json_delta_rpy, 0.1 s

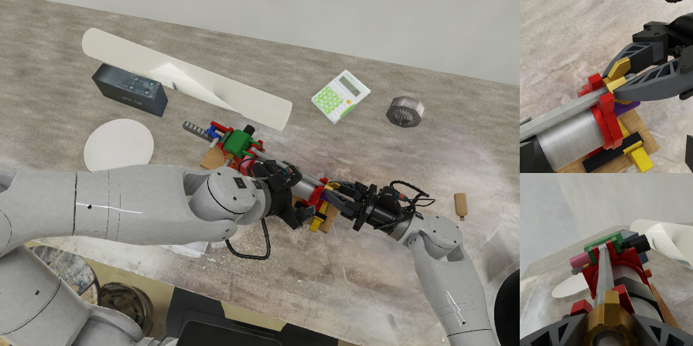R 432 -129 151, 28 96 0, 88 -26 -39, 25. L 376 -49 246, 47 -47 -74, -70 -71 1, 89. Camera 105 -29 965, 38 9 -92, 23 -97 0

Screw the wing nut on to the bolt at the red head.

{"right": {"rotation": {"roll": 2.0, "pitch": 6.4, "yaw": 0.0}, "grip": 0.00}, "left": {"grip": 1.00}}
